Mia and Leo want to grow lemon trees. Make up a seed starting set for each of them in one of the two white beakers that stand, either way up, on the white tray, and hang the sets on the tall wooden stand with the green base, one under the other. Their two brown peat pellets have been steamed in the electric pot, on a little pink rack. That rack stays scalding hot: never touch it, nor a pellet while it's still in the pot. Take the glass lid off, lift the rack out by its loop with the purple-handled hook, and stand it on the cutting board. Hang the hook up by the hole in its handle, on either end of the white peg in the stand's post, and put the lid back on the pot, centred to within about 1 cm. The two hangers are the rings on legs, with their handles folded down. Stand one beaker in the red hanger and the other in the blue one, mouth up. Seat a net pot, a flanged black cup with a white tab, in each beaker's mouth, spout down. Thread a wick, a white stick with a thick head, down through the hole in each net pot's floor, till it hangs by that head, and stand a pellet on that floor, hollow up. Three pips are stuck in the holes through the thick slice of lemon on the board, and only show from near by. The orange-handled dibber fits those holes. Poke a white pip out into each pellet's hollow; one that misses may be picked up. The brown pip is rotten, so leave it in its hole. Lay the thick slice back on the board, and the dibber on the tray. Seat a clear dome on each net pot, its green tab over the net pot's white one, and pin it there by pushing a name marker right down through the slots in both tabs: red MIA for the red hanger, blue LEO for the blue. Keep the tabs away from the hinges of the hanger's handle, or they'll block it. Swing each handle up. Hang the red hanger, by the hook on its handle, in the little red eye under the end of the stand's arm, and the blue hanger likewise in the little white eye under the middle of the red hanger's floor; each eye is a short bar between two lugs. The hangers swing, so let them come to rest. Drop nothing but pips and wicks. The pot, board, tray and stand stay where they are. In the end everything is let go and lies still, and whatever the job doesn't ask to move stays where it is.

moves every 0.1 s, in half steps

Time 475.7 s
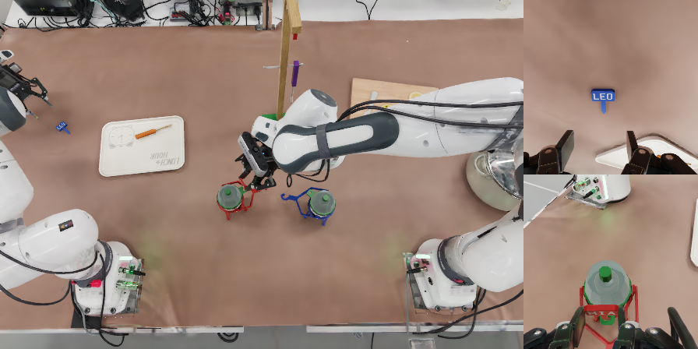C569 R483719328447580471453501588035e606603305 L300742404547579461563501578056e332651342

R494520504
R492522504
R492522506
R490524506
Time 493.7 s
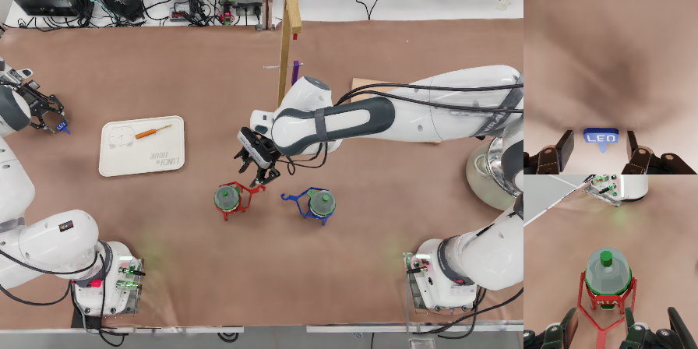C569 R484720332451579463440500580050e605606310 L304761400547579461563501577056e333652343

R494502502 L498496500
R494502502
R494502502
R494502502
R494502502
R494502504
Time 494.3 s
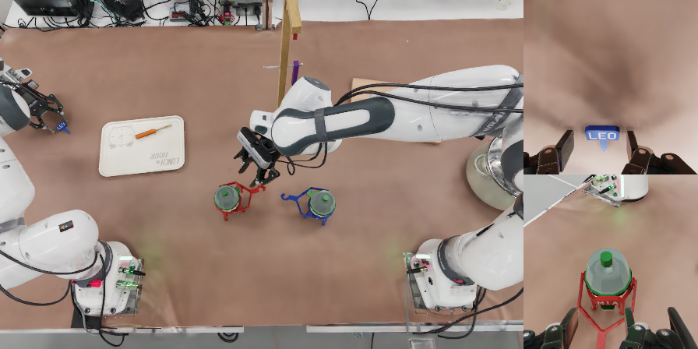C569 R484720332451579463440500580050e605606310 L304761400547579461563501577056e333652343

R496502504
R496502502
hold
hold
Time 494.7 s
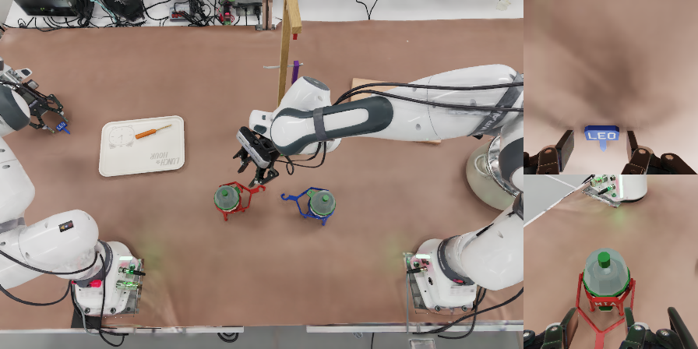C569 R483720332451579463440500580050e605607311 L304761400547579461563501578056e333652343

hold
hold
hold
L500502502500500500460
L500502502500500500460
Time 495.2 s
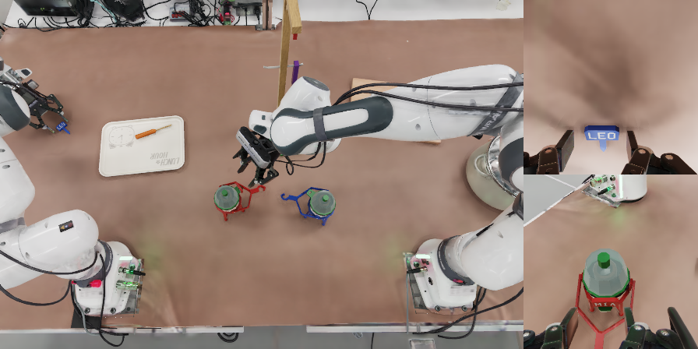C569 R483720332451579463440500580050e605607311 L304761400547579461563501578048e333652343

L500502502500500500460
L500502502500500500460
L500502502500500500465
L500502502500500500465
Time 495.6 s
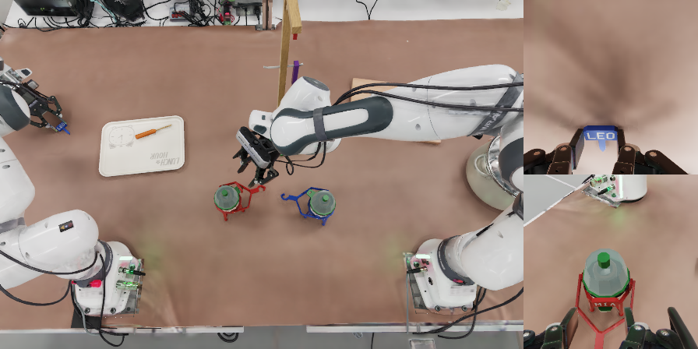C569 R483720332451579463440500580050e605607311 L304761400547579461563501578035e333651343

L500502502500500500465
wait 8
R518496506502502498500 L498484500
R534494512504506494500 L498466500
R562488523506512490500 L508442496502504498490
R588482531508516486500 L520416490504508494490
R586480525508514488500 L522418486502508494490
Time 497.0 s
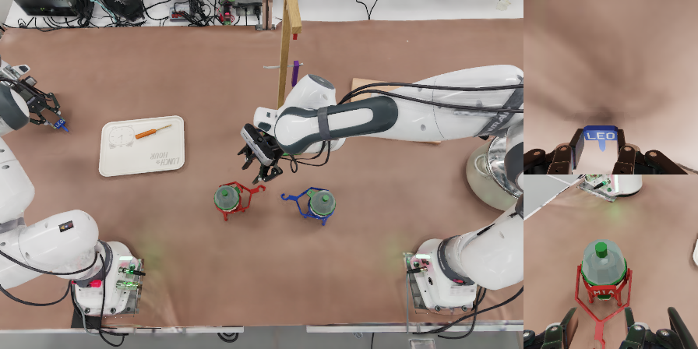C569 R488720336451580466443500582050e607605309 L304756402547580462565499576035e334649343

R596476523508516486500 L542416476504514490490
R602476523508518484500 L558420465508520486490
R610476525508522482500 L574420455510526484490
R590480517506516486500 L564436457506520488490
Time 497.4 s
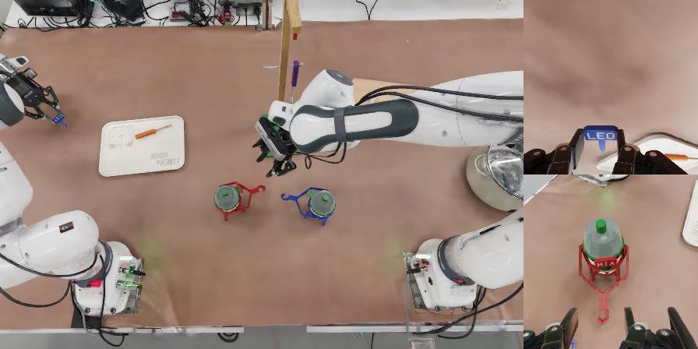C569 R498717340453584473450499587050e612600302 L310747402548579461571491570035e337642341

R594478517506516486500 L570436453508520488490
R600478519506518484500 L574438451510524488490
R610476523504520482500 L583438447512528486490
R592480517504516484500 L566450453510522490490
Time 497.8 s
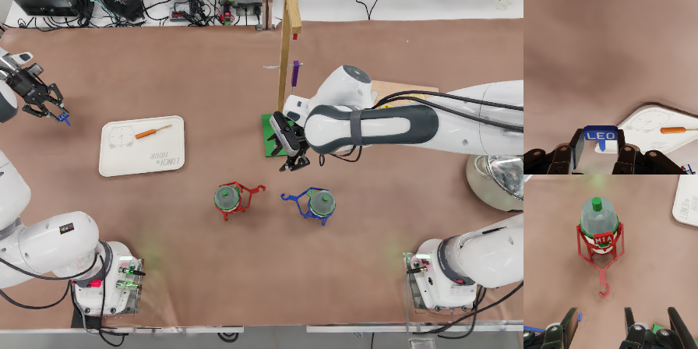C569 R509715345456588480457499590050e616597294 L319740399550577461577482562035e341633338

R596478515502516484500 L570450451510524492490
R600476515502518484500 L574452449512526490490
R610476519502520482500 L585450445514530490490
R592478513502516486500 L566458449510524494490
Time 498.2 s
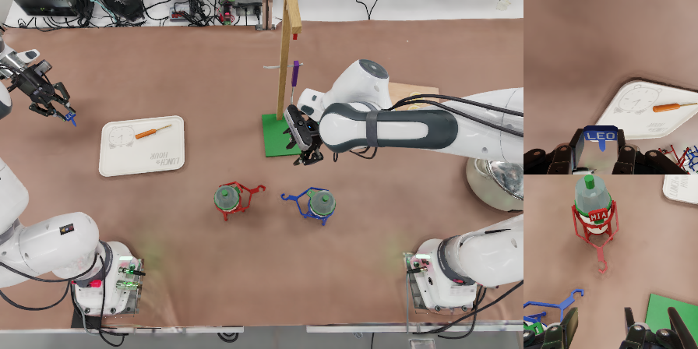C569 R520713349460591486464499593050e620595288 L329735396552576460581472552035e345626334

R594476513502516484500 L571458447512524494490
R598476513502518484500 L575458445512526492490
R608474517502520482500 L585458441514530490490
R590478511502516486500 L568466449512524494490
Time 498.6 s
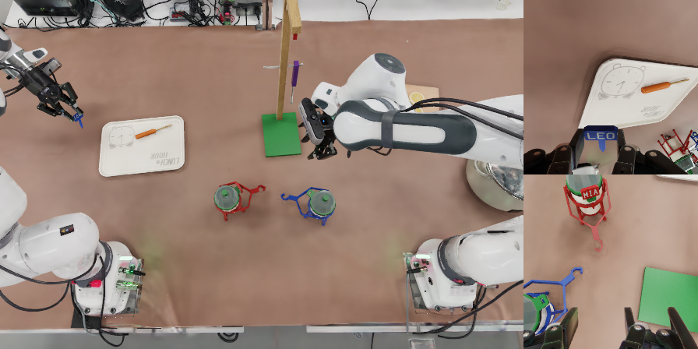C569 R531711353465593491471499596050e624594282 L340730392552575459584464541035e349619330

R592476513500516486500 L570466449514524494490
R596476513500518484500 L577466447514526492490
R608476517500520482500 L587464443516528488490
R588478511500516486500 L570468451512522492490
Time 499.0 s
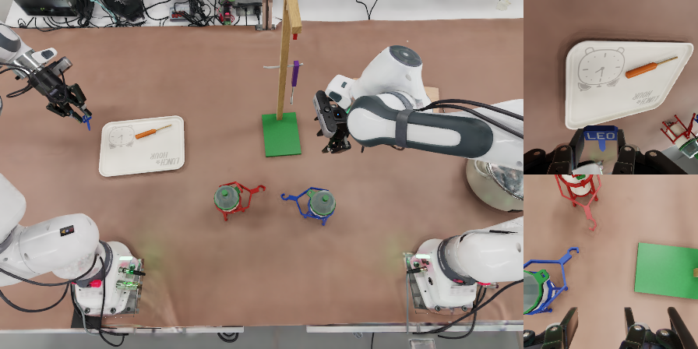C569 R541709357470595494478499597050e626593277 L348727389552574458585457530035e352614326

R590478511500518486500 L576468451514522492490
R594476511500518484500 L582468451516522490490
R606474515500520482500 L593468447518526486490
R586478509500518486500 L574472453514520490490
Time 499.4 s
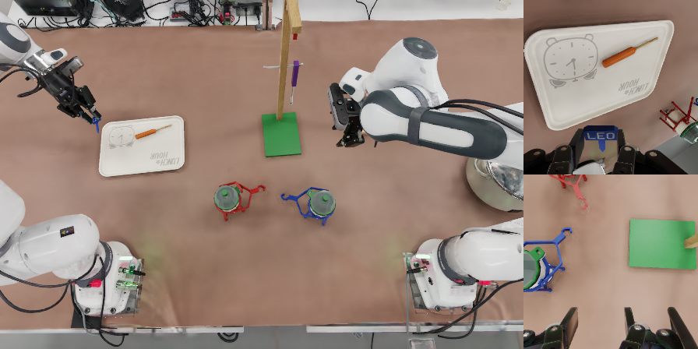C569 R553706361477597497486499599050e628593272 L360723385552573456585449516035e356609321

R588476511500518486500 L576474451516520490490
R592478511500520484500 L582474451518522490490
R604476515498520482500 L593472447520524488490
R584478507498516486500 L574476451514520492490
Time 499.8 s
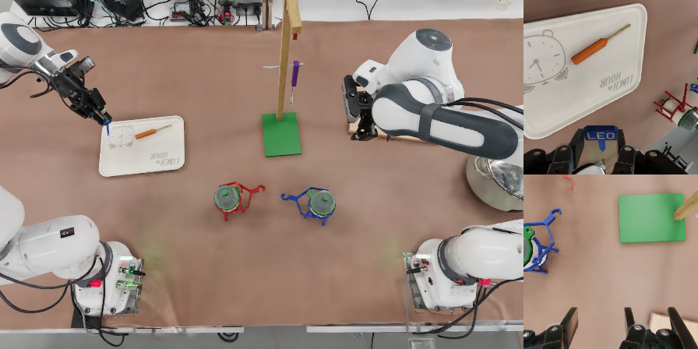C569 R564704365484599500494499600050e628593268 L371721382553573456582442503035e359606317

R586478509498518486500 L576476449516520492490
R590476509498520486500 L581476447518522490490
R600474513498522484500 L591476445520526486490
R580476507498516488500 L570480449514520492490
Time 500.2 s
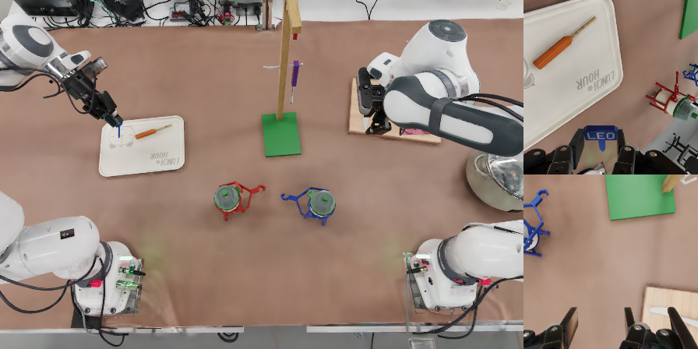C569 R575702369490600501502499600050e628594266 L382718378554572456577437490035e363603313

R574476505498516488500 L572480449516520492490
R568476505496516488500 L576482449518522490490
R572476507496516488500 L589480445520524486490
R558478505496512490500 L568484449516520492490
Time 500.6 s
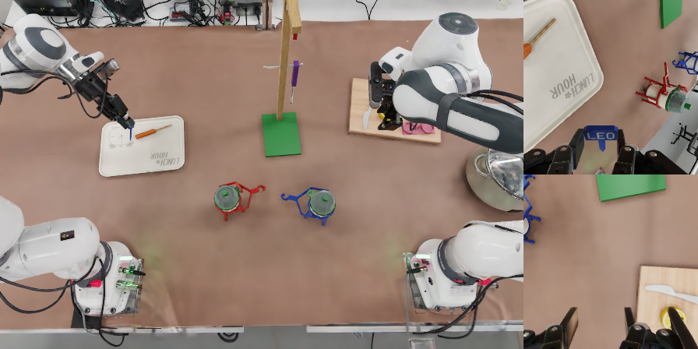C569 R584701372496600501508499600050e628594265 L393716375555571455570432478035e366600309

R550478502496512492500 L571486447516520492490
R544478500496510494500 L573486447518522490490
R544478500496510492500 L585484443520524488490
R536480496496508494500 L564488449516520494490
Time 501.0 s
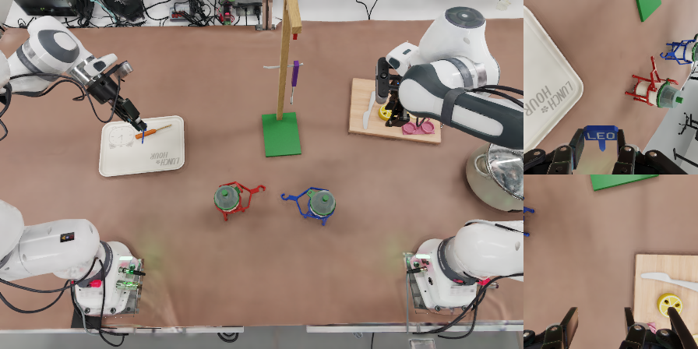C569 R589700373498600501511499599050e628594266 L404714372555570454562429466035e369599306

R526482494498508496500 L567488447516520494490
R518486490498506498500 L571488447518522490490
R516486488 L583488443520524488490
R514486488 L562492449516518492490
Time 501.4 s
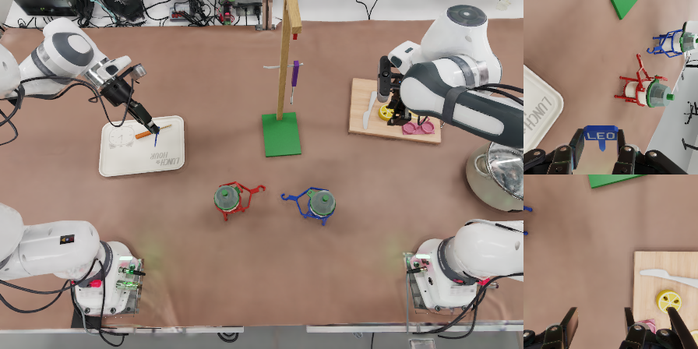C569 R590699374499600501512499599050e628594266 L416713368556569453552427456035e372598303

R514486488 L565492447518518492490
R514488490 L567492447520520490490
R510490494 L577492443522524488490
R506496496 L559494447518518494490
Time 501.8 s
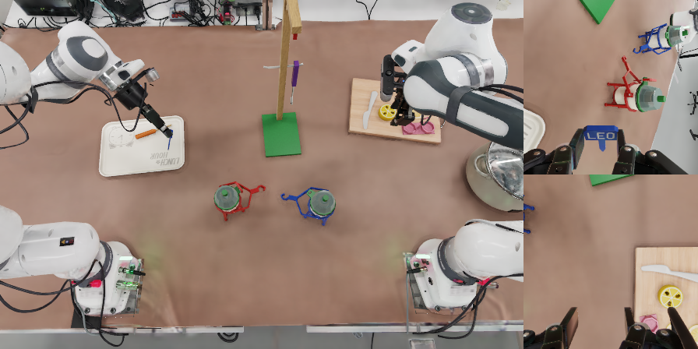C569 R592698373500600500514500599050e628594264 L427711365557568453542427445035e374597301

L561496447518520494490
L565496447520520492490
R500504500 L575494443522524488490
R500504500 L554498449516518492490
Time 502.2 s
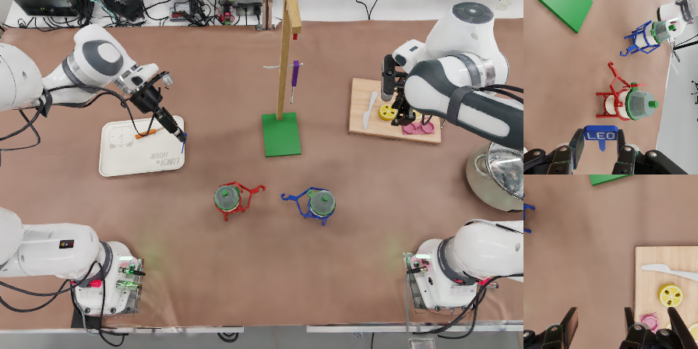C569 R592697372500600500514500599050e628594263 L438710361557567453530429436035e376596299

R500504500 L557498447518520492490
R500504500 L560498449520520492490
R500504500 L573498445522522488490
R500504500 L554498451518518494490
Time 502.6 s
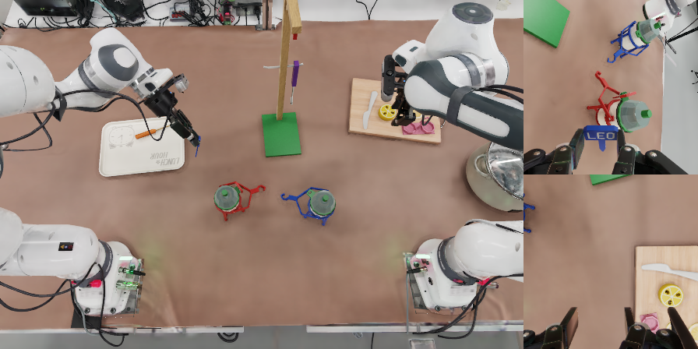C569 R592697372500600500514500599050e628594263 L449710357558566452519432429035e379596298

L554500449518518492490
L558500449520520490490
L571500447522522488490
L550502450518518492490
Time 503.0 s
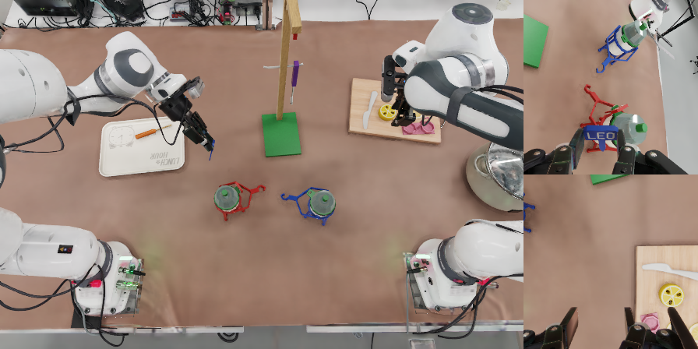C569 R592698372500600500514500599050e628594263 L460709353558565452507437423035e381596297

L554504451518520492490
L558504453520520490490
L572504451522522486490
L554506457518518492490
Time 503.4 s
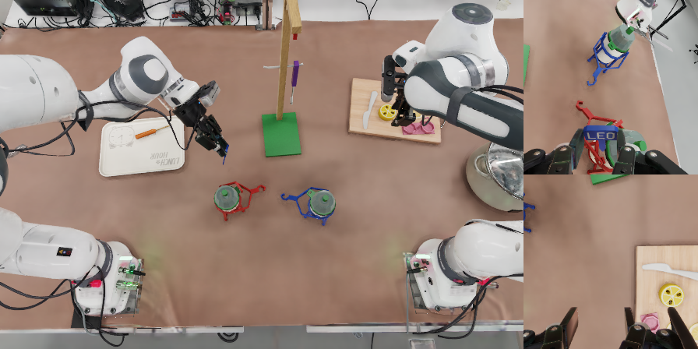C569 R592698372500600500514500599050e628594263 L471708349559565452495444417035e383596296

L558508457516520490490
L564508461518522488490
L578508461520524484490
L564510467514518490490
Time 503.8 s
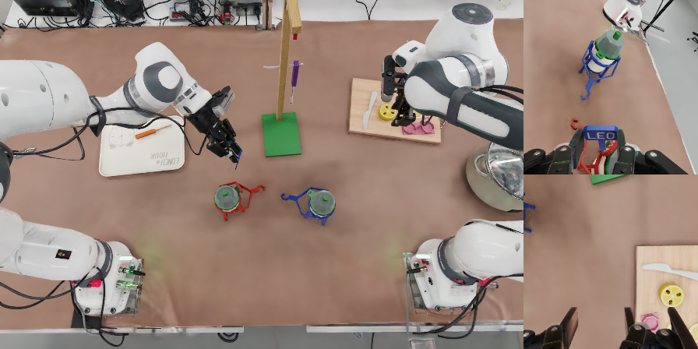C569 R592698372500600500514500599050e628594263 L480708344559565452483452414035e385596296

L570510467514520488490
L574510467516522486490
L586510465520524482490
L568510469514518488490
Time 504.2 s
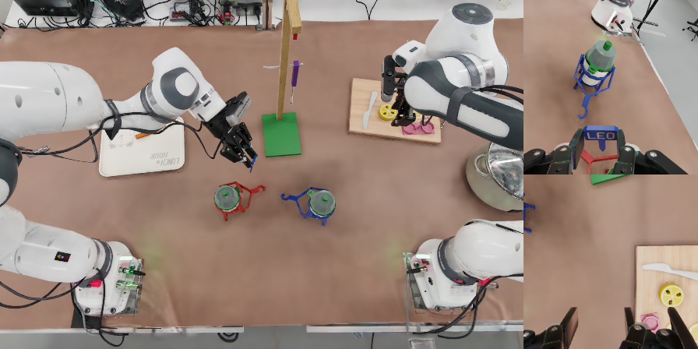C569 R592698372500600500514500599050e628594263 L489708341559565452473459413035e387597298

L572510467514520488490
L576510467516520486490
L588508465520524482490
L570508469514518486490
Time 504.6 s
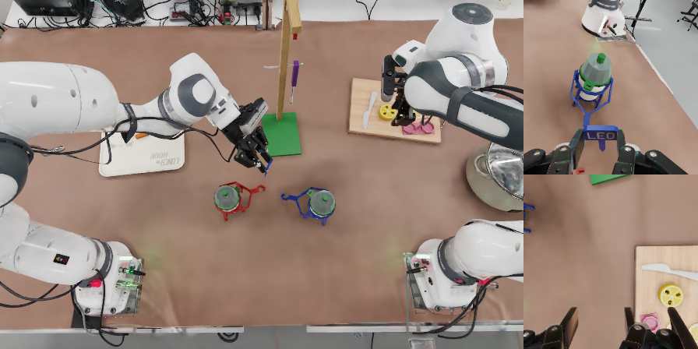C569 R592698372500600500514500599050e628594263 L502709337559564451461469413035e390599302

L574508467514520486490
L578508467516520484490
L588510463520524480490
L570508467516518484490
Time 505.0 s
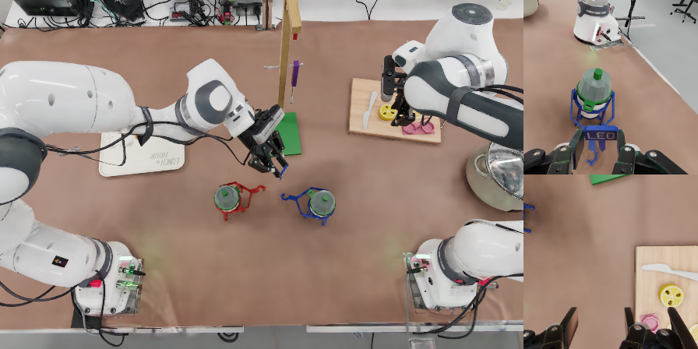C569 R592698372500600500514500599050e628594264 L512710334560563451451479415035e394602306

L574510465516520484490
L578508467516520484490
L582508465518522482490
L566508469514518486490
